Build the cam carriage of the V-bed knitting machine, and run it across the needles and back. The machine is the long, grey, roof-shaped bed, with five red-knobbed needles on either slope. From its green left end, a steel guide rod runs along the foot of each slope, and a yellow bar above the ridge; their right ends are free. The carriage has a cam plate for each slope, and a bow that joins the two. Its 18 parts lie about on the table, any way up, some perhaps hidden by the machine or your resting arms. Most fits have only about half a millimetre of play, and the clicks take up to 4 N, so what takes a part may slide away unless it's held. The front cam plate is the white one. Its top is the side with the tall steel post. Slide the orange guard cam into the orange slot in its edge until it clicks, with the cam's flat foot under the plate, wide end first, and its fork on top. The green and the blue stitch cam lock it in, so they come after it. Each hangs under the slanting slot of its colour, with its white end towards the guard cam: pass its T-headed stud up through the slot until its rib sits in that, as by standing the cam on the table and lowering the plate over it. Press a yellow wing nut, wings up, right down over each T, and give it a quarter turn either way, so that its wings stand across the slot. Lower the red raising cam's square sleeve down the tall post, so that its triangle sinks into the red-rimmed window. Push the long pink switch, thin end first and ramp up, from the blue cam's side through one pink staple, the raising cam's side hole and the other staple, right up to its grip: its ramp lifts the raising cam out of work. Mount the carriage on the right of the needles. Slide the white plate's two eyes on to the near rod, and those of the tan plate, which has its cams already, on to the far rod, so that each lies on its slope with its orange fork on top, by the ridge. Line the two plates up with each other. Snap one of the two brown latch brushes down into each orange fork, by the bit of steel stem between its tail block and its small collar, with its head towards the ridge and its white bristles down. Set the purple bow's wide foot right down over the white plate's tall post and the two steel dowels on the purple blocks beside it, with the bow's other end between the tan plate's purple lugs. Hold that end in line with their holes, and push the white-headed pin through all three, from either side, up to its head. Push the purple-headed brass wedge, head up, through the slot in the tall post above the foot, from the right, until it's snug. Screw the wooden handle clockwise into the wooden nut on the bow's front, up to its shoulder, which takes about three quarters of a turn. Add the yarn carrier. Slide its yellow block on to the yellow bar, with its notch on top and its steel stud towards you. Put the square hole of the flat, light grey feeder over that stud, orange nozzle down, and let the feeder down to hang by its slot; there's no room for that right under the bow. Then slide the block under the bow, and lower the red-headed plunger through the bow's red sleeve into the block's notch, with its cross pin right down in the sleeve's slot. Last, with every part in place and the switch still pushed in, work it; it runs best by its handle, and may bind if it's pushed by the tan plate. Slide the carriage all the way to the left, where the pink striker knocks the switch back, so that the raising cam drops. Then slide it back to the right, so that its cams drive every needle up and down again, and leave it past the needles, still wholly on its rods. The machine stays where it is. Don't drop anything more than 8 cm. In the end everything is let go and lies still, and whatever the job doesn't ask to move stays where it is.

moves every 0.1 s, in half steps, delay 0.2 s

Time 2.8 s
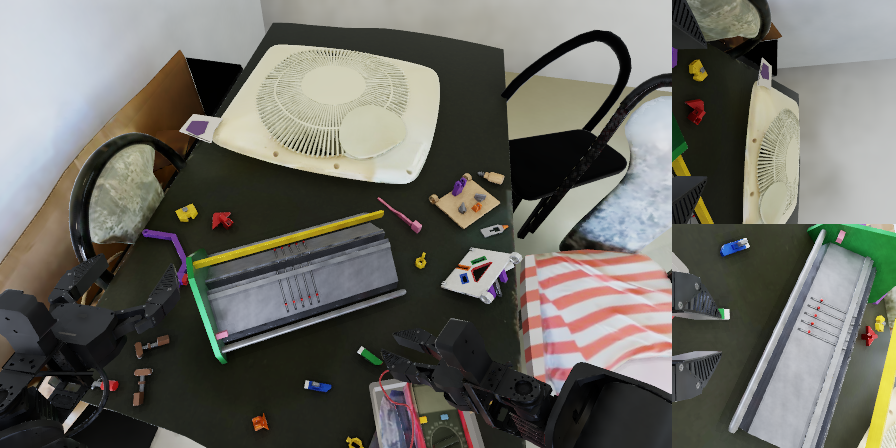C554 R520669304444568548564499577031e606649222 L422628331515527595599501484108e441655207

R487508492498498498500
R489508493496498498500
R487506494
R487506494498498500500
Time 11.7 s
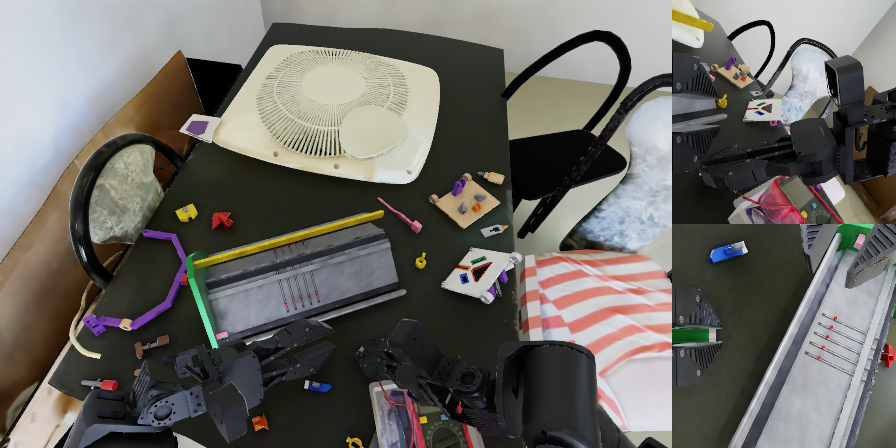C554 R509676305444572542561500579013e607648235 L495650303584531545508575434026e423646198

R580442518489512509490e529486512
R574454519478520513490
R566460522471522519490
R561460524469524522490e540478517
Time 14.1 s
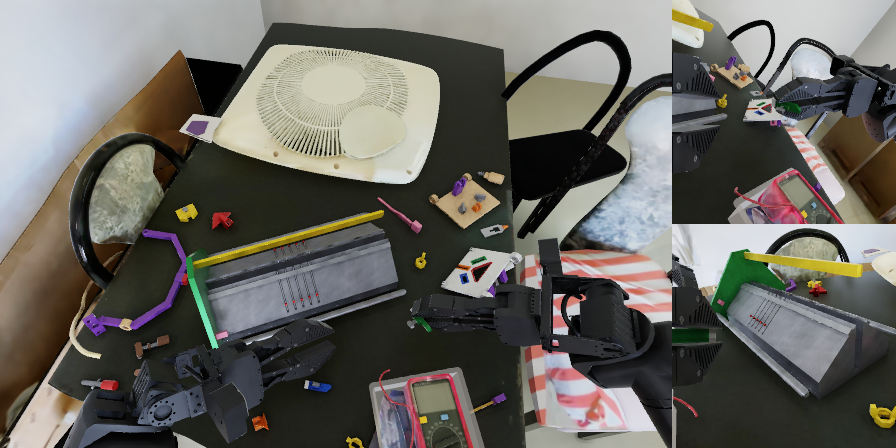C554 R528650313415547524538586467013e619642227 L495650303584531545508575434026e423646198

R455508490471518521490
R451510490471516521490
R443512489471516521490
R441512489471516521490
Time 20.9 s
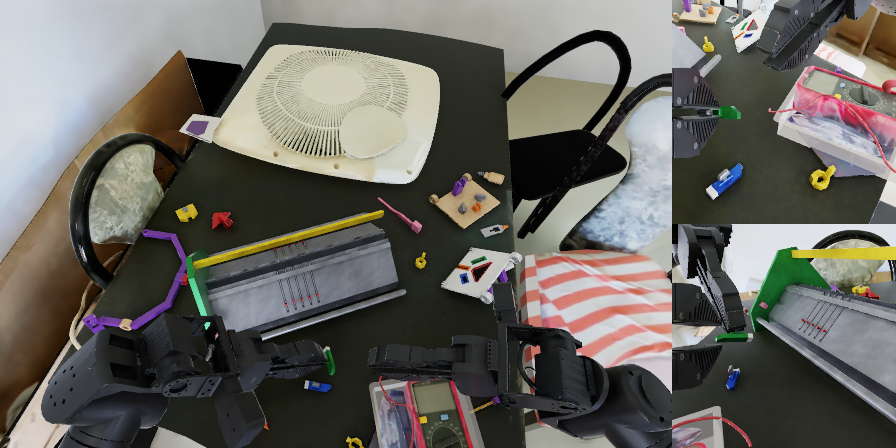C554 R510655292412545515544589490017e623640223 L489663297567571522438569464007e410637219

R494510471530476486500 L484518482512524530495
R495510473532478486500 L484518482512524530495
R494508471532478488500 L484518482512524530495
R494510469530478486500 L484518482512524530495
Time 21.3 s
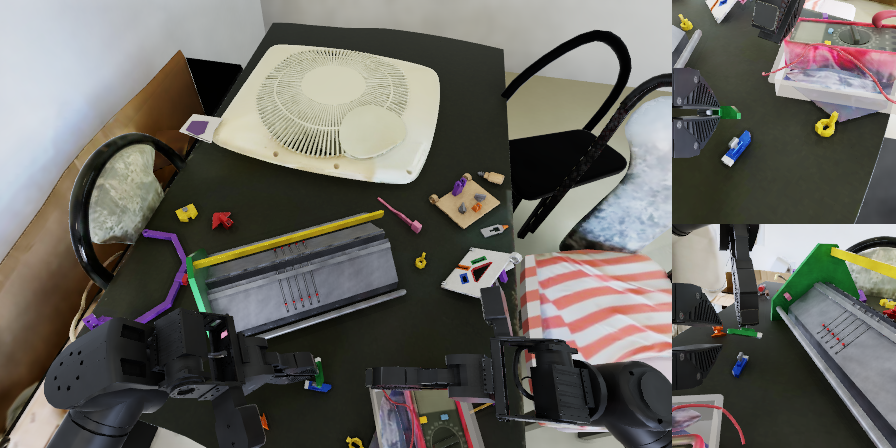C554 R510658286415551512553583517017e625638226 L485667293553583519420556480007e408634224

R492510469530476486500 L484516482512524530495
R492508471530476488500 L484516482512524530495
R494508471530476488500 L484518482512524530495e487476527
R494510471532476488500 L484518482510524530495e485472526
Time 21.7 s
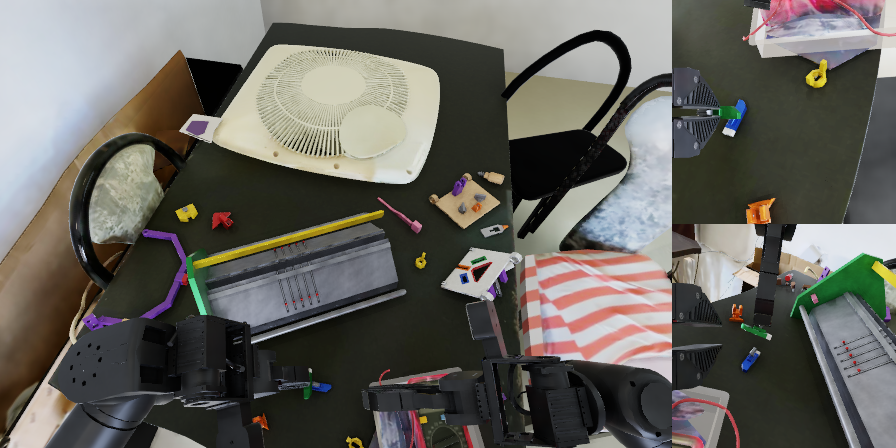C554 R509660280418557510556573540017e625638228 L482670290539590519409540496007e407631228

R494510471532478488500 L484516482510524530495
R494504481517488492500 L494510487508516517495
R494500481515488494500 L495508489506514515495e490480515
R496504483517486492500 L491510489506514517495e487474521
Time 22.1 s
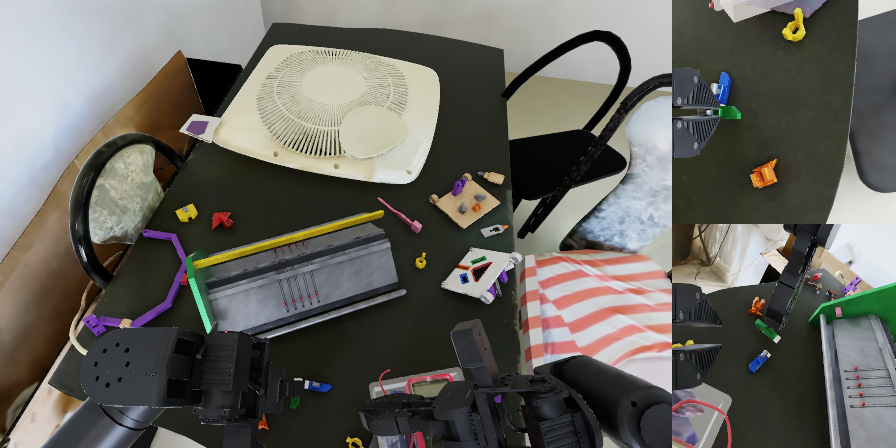C554 R508663275422562510554558561017e625638230 L478674287524595521403521512007e405627233

R495504479517486492500 L491510489506514517495
R495502489511490495500 L495508491505510511495
R497498494504496499500 L497508494505510511495
R500498500 L495508493504510513495e494480517
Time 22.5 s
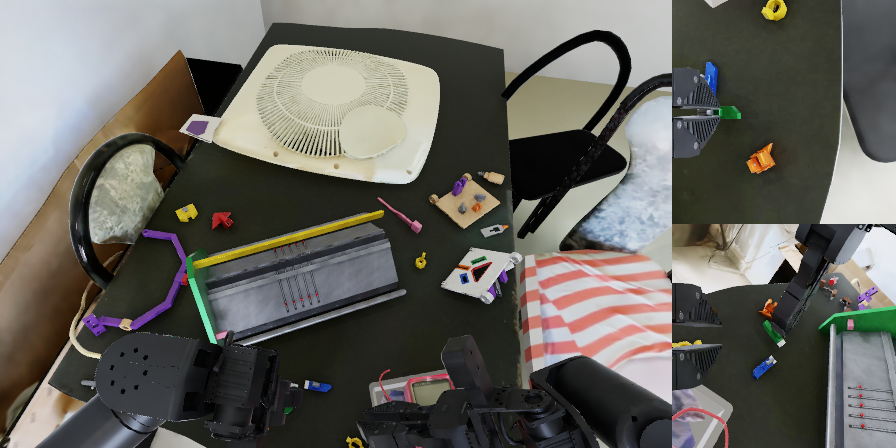C554 R507664272424564510552550570017e625638231 L476675286516596522403512520007e404624235

L497508490506512513495e491474521
L491508491506512515495
L497506492503510510495
L502502496501504504495
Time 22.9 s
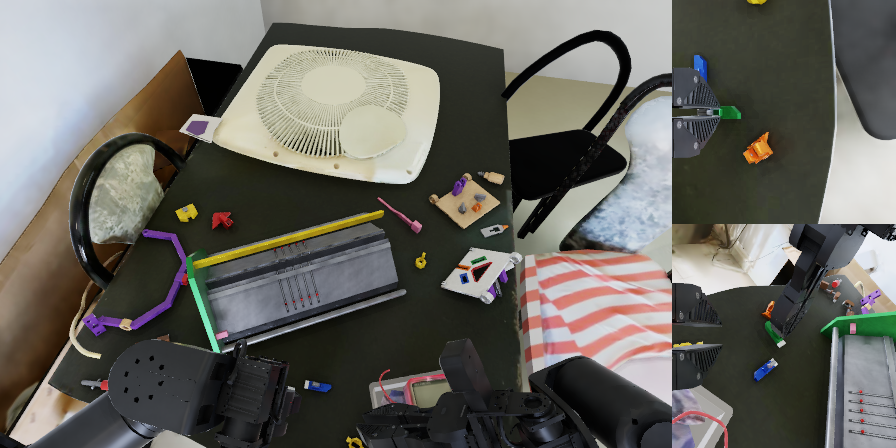C554 R507664272424565510552549570017e625638232 L474677284508596525404502526007e403622237

Le495488505
Le495488505
hold
hold
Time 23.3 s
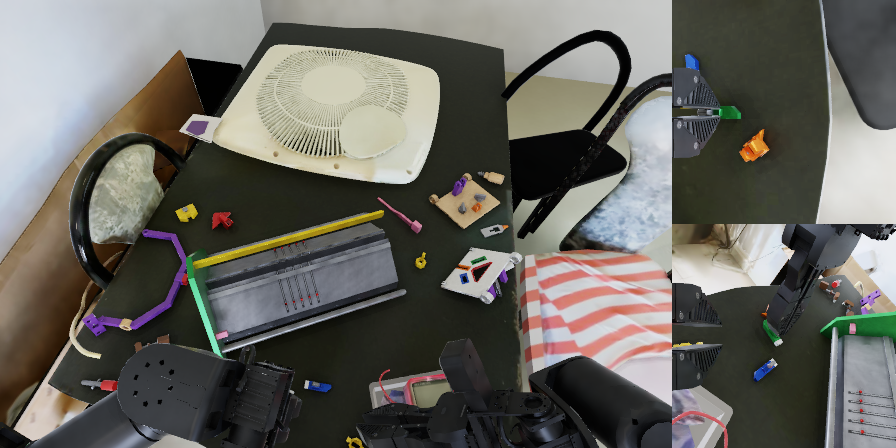C554 R507663272424565510552549570017e625638232 L475677284507596526404500528007e403621238

hold
L502506500
L502512498
L502516496
L502516496e494488503
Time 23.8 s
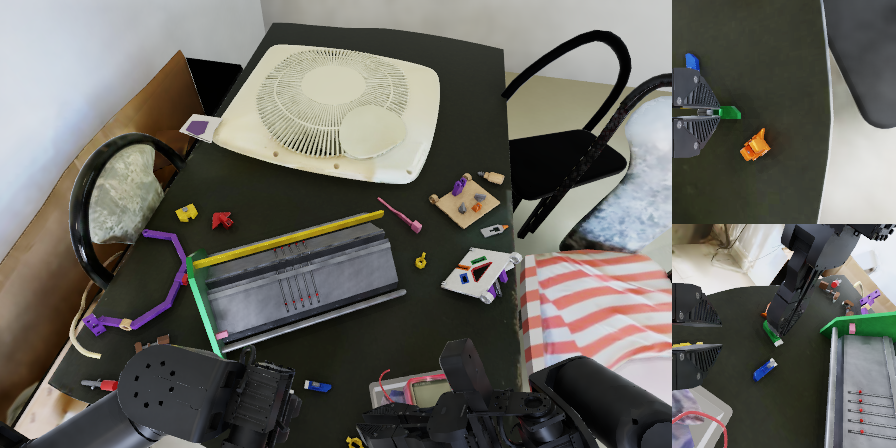C554 R507663272424565511552549570017e625638232 L475678284507596526404499528007e403621239

L502516498e493486505
L498508500
hold
hold
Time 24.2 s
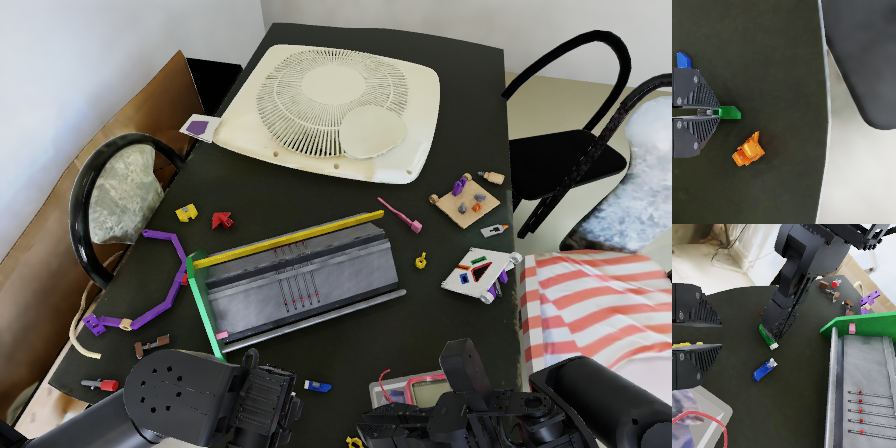C554 R507663272424565511552549570017e625638232 L475681284507596526404500528007e402620239

hold
L500500500500502500514
L502500500500502500513
L502500502500500500511
L500500500500500500505
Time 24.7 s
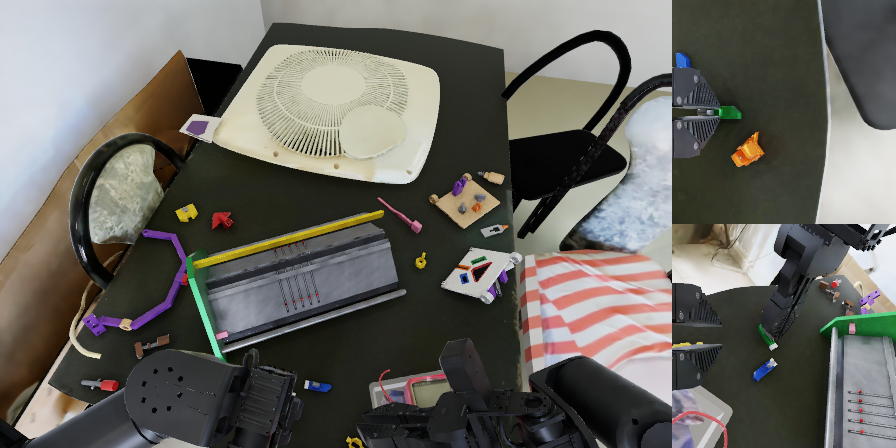C554 R507663272424565511552549570017e625638232 L475681284507596526404500528014e402620239

hold
hold
hold
hold
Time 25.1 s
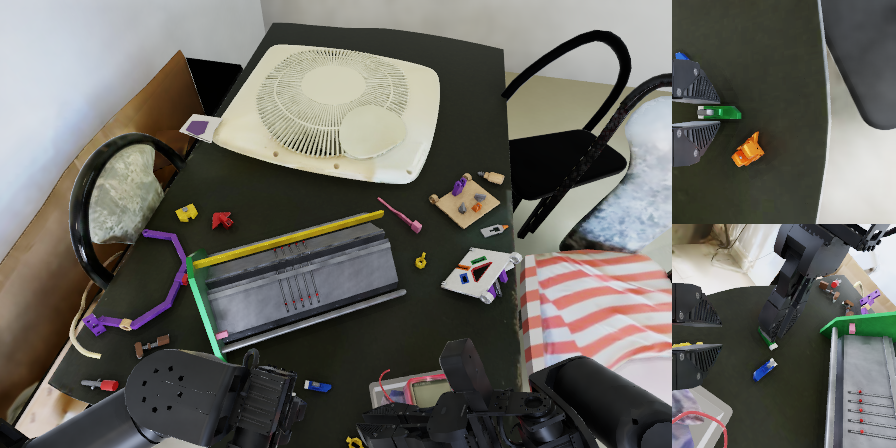C554 R507663272424565511552549570017e626637232 L475681284507596526404500528018e402619239

R522490519502500498512 L500488498
R542478538505500495512 L499476494
R554472551509502491509 L497470496
R536484535507502495500 L498480498
R538492535507502495500 L498480500e489474507
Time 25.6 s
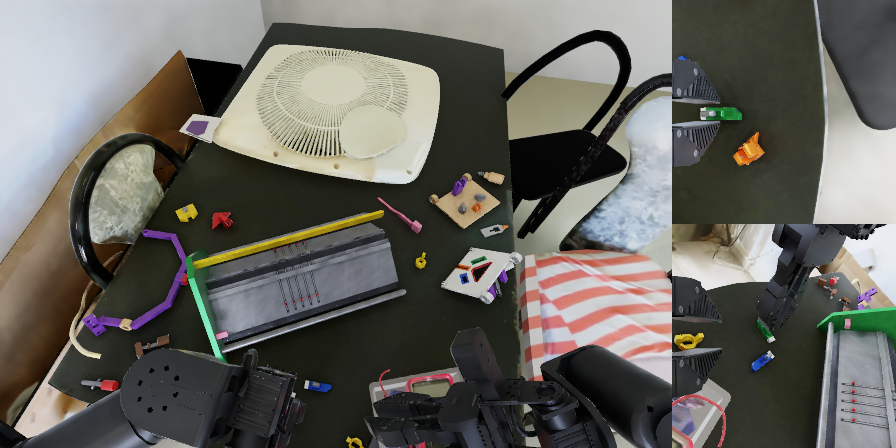C554 R514659278426566513553546571028e630633235 L475677283507596525404500529018e401617239

R548492538507502493500 L498474498e487468508
R558490550507502489500 L498470500
R538494533505502493500 L500480500
R540496537505502495500e510486501 L496488499502506498500
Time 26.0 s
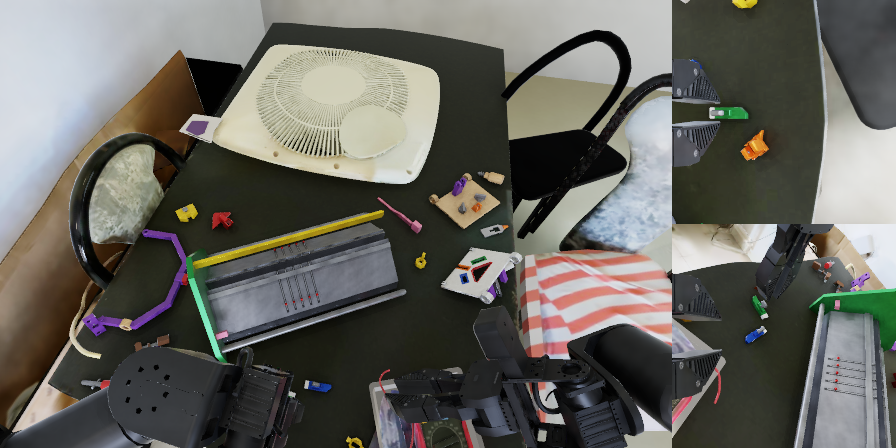C554 R523657286430569517556540572028e635628237 L475672282507596526404500529018e400614240

R549496540505502495500 L494490497502512496500
R560496552507504493500 L492490497504516497500e483470492
R540498533505502495500 L494492499502510498500e488474497
R540500533503502494500 L492498499502514498518
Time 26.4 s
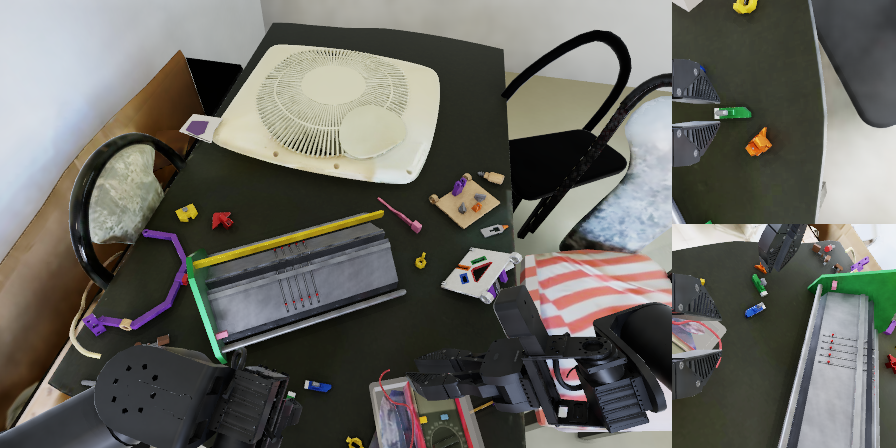C554 R531656292432570519558536573028e637624238 L474671281512596526406502535018e398611239

R549498540505502493500 L492502497502520496518
R560498554507502491500 L486502498504522499514
R538498533503502494500e518472500 L492500499504514499506
R540498535502502496500e520468499 L492500499502514498500
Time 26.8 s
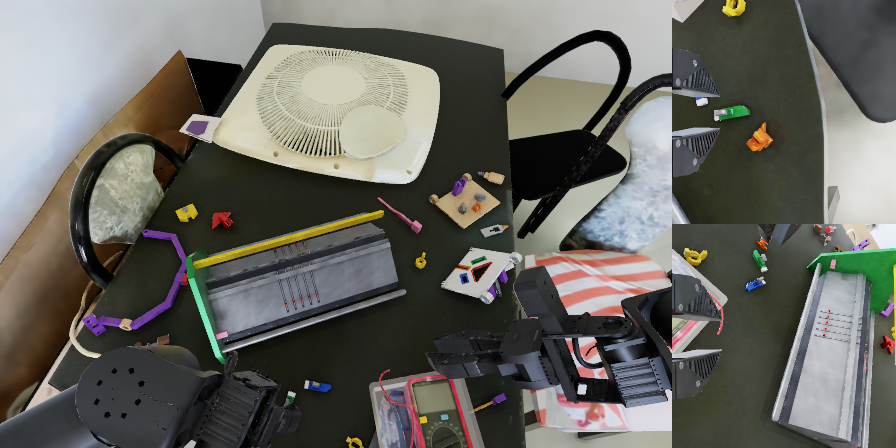C554 R540656300435573522560531574028e640620238 L473671280517595526412503547034e396608238

R550502539505502495500 L490502497500520500500
R562502550507504493500 L486502498502524500500
R539500529 L492500501502516500500
R540502531503502494500e516468500 L490498499500514502500
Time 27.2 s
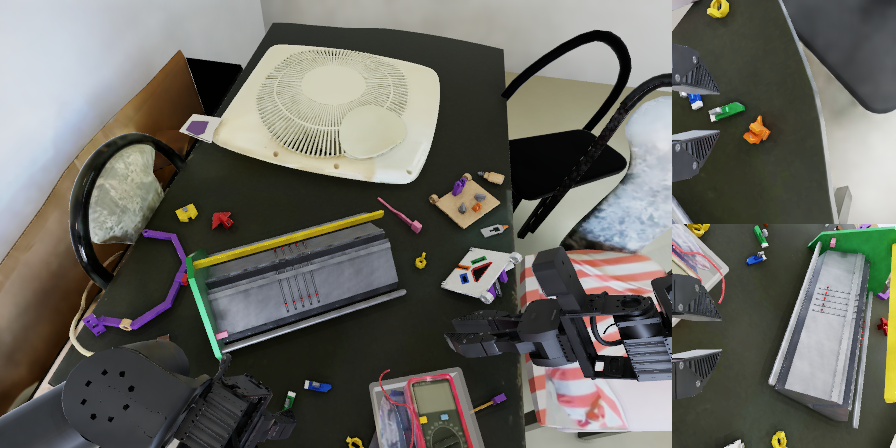C554 R549655308438574525561526575028e643615238 L472671280521595525419503559036e395606237

R550504539503502494500e520460501 L490500497498520502500
R562504550505502493500 L490502499500524502500
R538504531 L494500501500514502500
R538502531503502494500 L494500499499514504500
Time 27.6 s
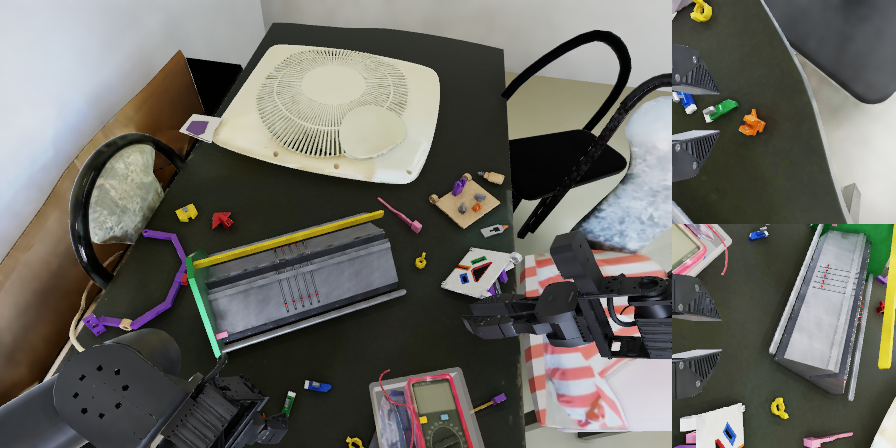C554 R559656316441575528563521575028e646611238 L469672279523595521428502569036e395606238

R547504540505502495500 L492502497497520506500
R558504550505504493500 L490502497495524505500
R537504529 L494500499498514504500
R538504531502502496500 L494500499497512506500e503482521
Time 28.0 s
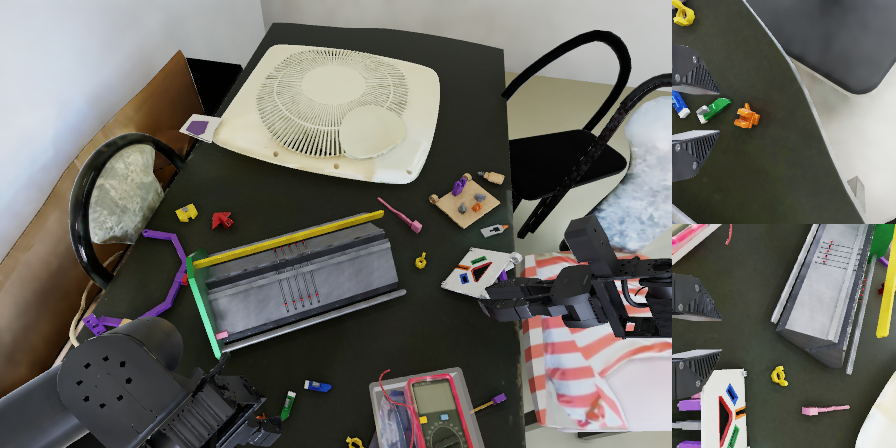C554 R567656323444577531564517575028e647608238 L468672278522596516437502578036e396605240

R549506540507502495500 L491502495495518509500e506476531
R560508548507504493500 L486502496494522513500
R537506529 L492502499497514508500
R538508531503502494500 L492502499495512509500
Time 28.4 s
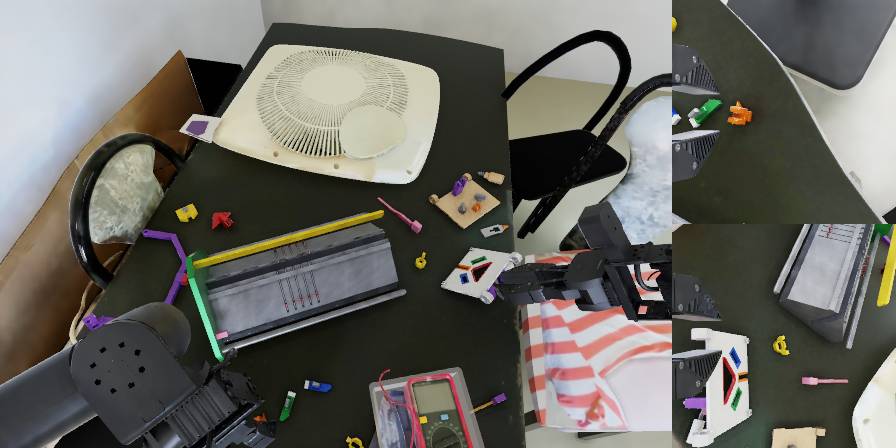C554 R575657331447577535565512575028e648605238 L466672277518598511446501584036e398603245

R548512538505502493500 L488502497492514513500e513472538
R555516543505504493500 L488502497492516515500e517466542
R537514527503502494500 L488500498497512510500
R529514522 L490502499497508510500
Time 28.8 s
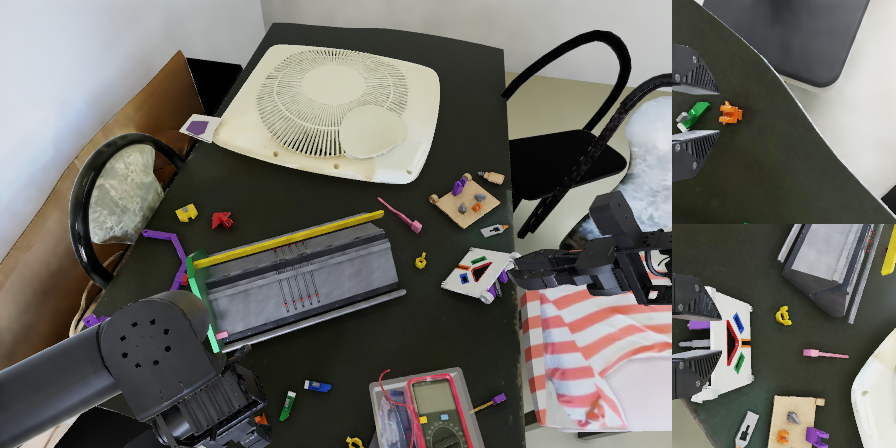C554 R585658339451578539567505574028e649601239 L464673276511599505455501589036e401599252

R528516520502500496500 L492502497495506509500e513470528
R529516522 L494502499495506509500e512466530
R520514515500502498500 L494500501497506508500
R519512512 L496500499497504506500
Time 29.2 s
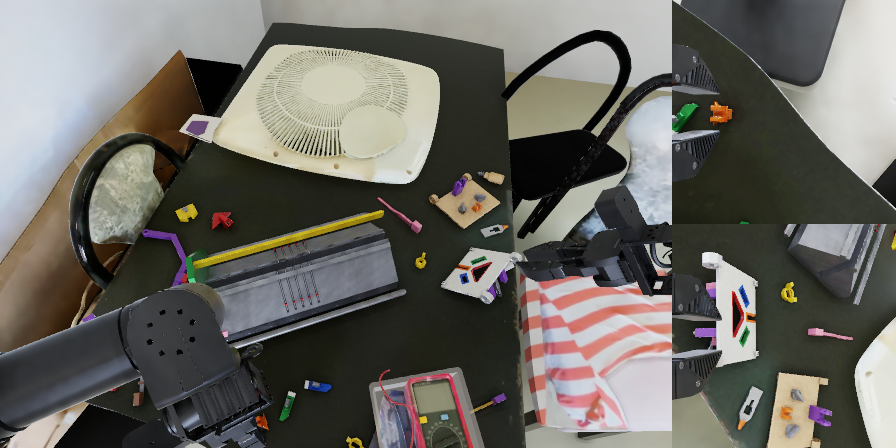C554 R590661343453579540567503574028e650600240 L462673276505600501459501591036e403595257

R515508512502502498500 L496500499497504506500
R513508510 L496500499497504506500e508472515
R511508507500500498500 Le508468515
R513510508 L498498502499502504500
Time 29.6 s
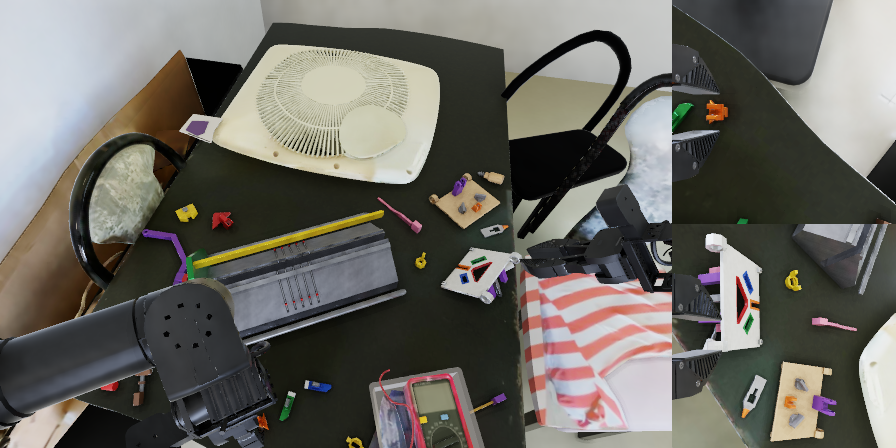C554 R593662345454579541568501574028e650599240 L462673275501600499461502592036e405591260

R513506510502502498500 L496500499497502506500
R509504507
hold
Le500486502
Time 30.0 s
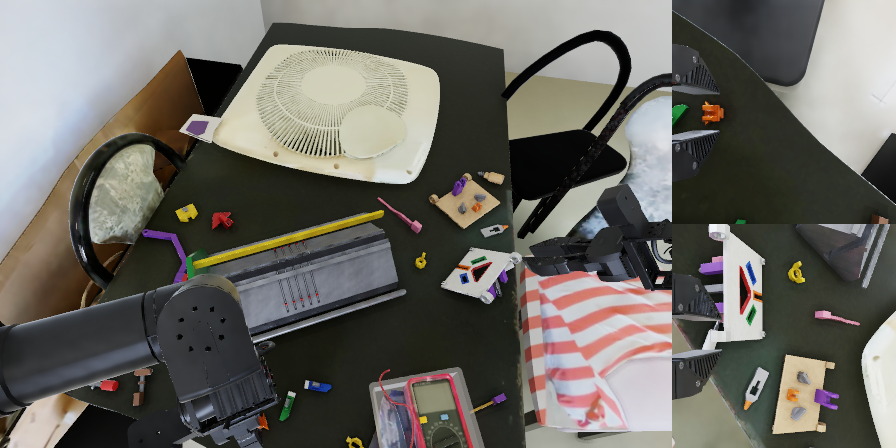C554 R594663347455579542568500573028e650599240 L461673275499600498461502592036e406588261

Le500486502
hold
hold
hold
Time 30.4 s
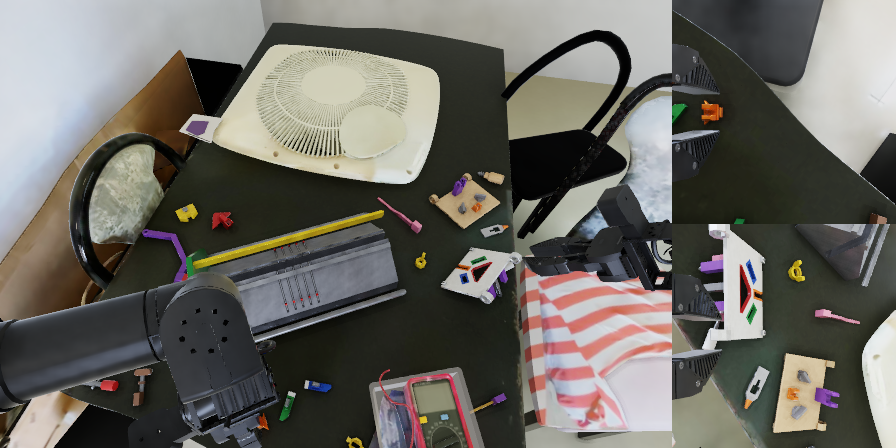C554 R595663347455579542568500573028e650599240 L461673275498600498461502592036e406587262

L502514500
L502526500502500498500
L502526496
L501520496e500492500
L500516498e501482504
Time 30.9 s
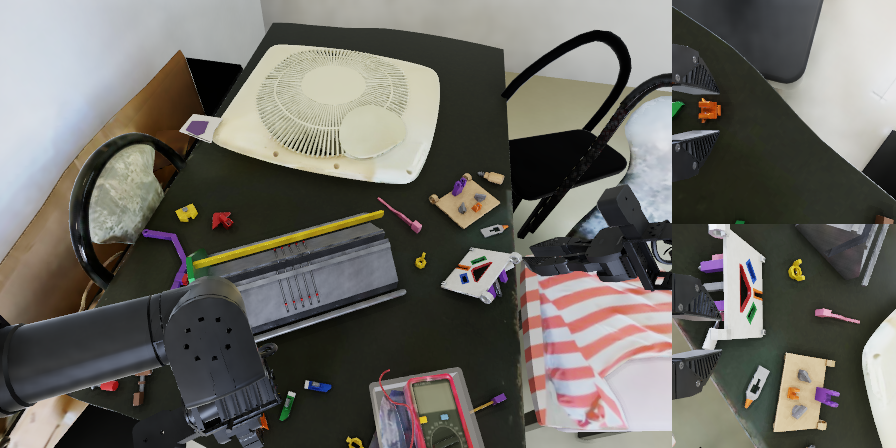C554 R595663347455579542568500573028e650599240 L461678275499600499462501592036e406588262

L496512499
L498514498
L500516498
L501516496e503486506
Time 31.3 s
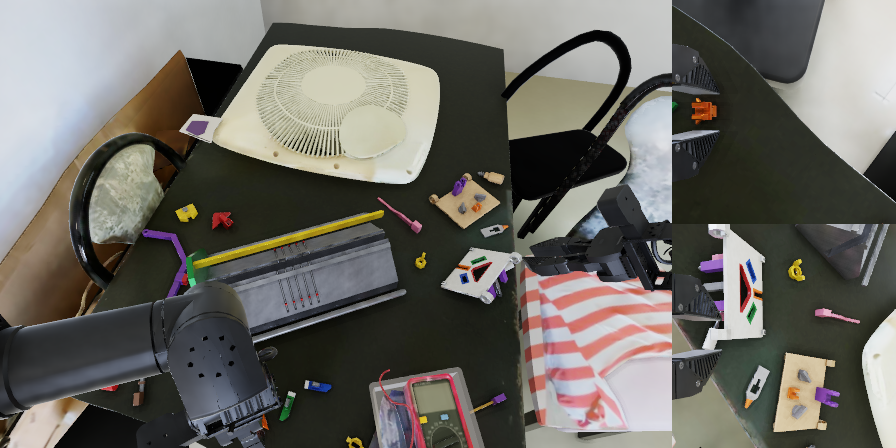C554 R595663347455579542568500573028e650599240 L461680275499600499462501592036e406587262

L500512498e505478507
L496502499
hold
hold
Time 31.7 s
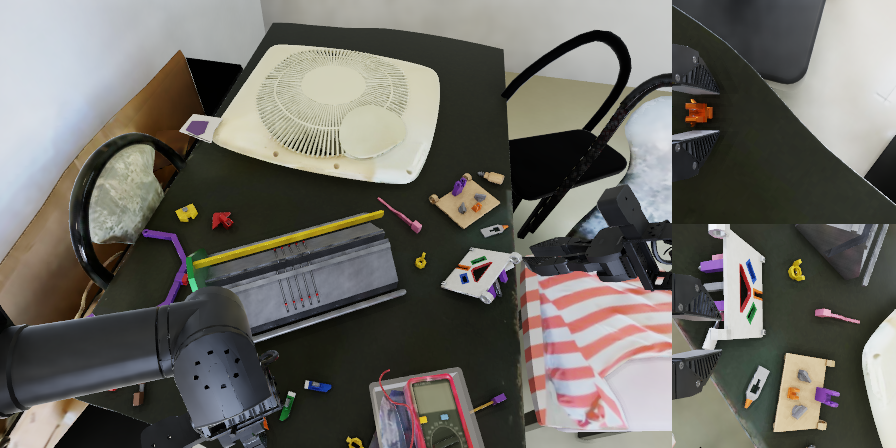C554 R595663347455579542568500573028e650599240 L461682275499600499461501592036e406586262

hold
hold
L500500500500500500464
L500500500500500502464
L500500500500500502473
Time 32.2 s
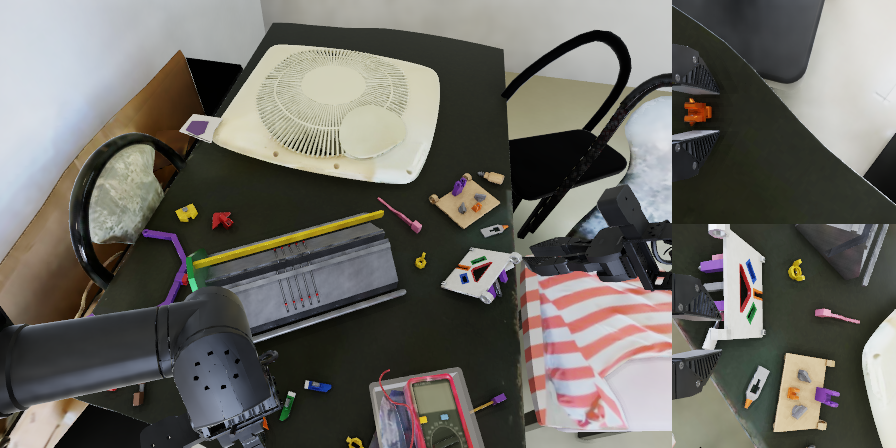C554 R595663347455579542568500573028e650599240 L461682275499600499461501592028e406585262

L500502502500498500484e502488502
L500502502500498500484e500490500
L498500502502500500484
hold
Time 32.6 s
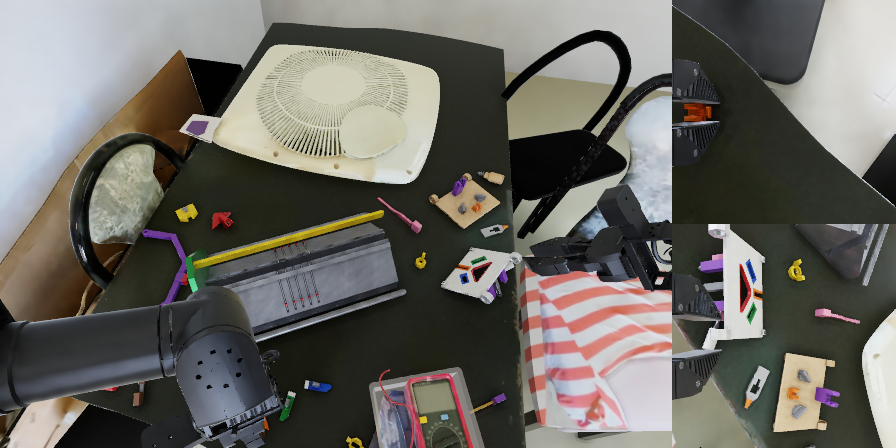C554 R595663347455579542568500573028e650599240 L461682275499600498461501592018e407584263

hold
hold
hold
L500482500
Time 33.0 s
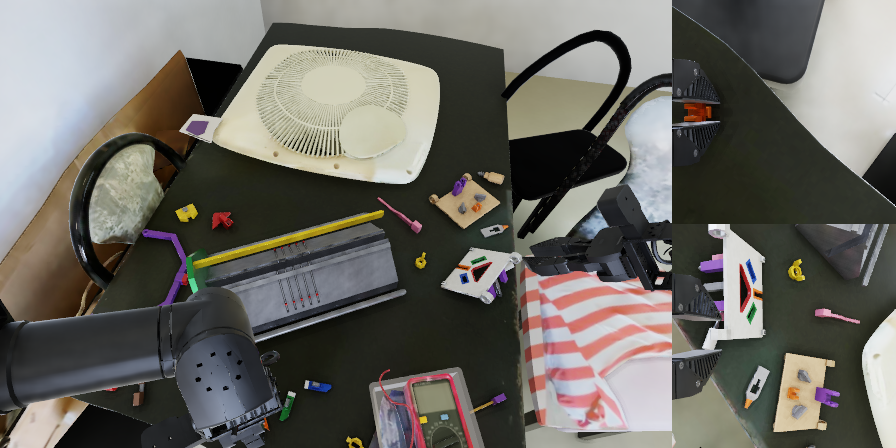C554 R595663347455579542568500573028e650599240 L461682275499600499461501592018e407582263

L500462500
L531448526500490500490
L562444550502482500490
L569462561504482501490e566444553
L558480552502484500490e561460544
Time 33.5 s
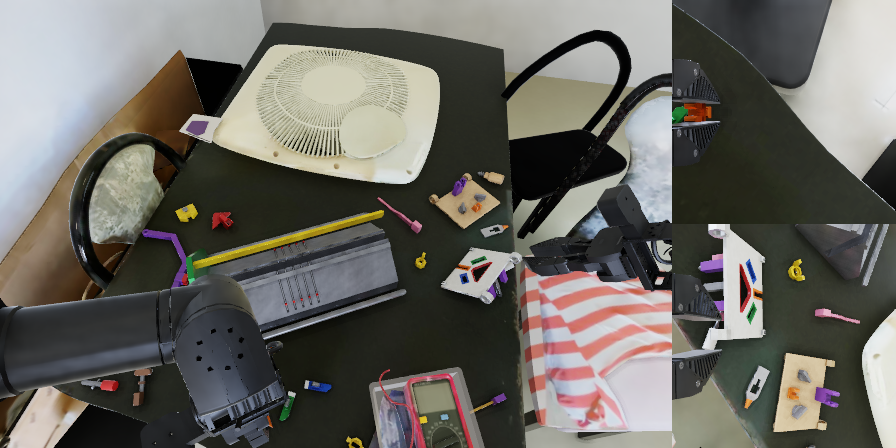C554 R595663347455579542568500573028e650599240 L468673278500600498455502589018e411578266

L555490545502484502490
L534494533502490502490
L536498531502492500490
L550500537500488500490
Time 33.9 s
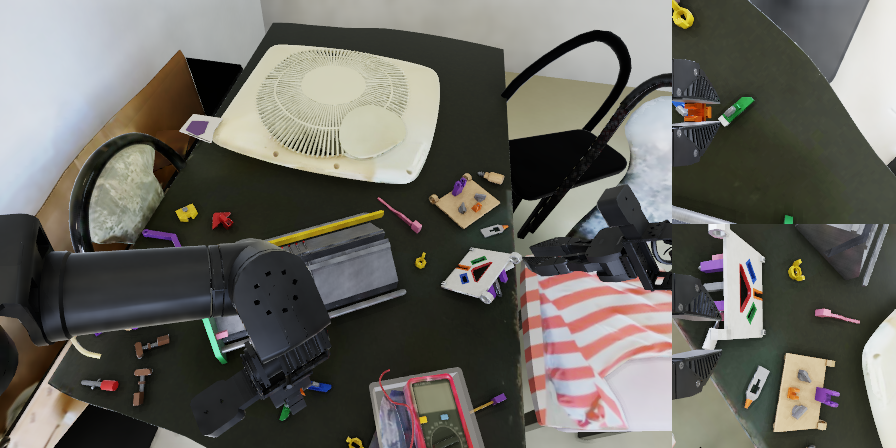C554 R595663347455579542568500573028e650599240 L479670288499600499446500584018e424571276

L561502544500486500490
L536502531500490500490
L537508529500490500490
L550512535500486500490
